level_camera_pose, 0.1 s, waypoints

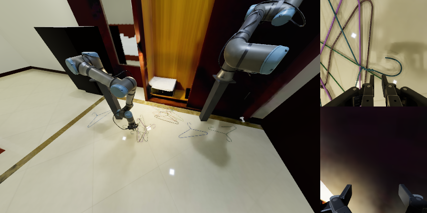R 729 11 1021, -12 49 87, 99 8 9, 87. L -339 1019 657, 0 100 0, -95 0 -30, 17. Camera 1075, 0 68 73, 100 0 0
R682503505488549587599508509087 L415755414500600500405500470017

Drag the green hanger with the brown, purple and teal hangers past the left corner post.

L429757424500600500422500437019
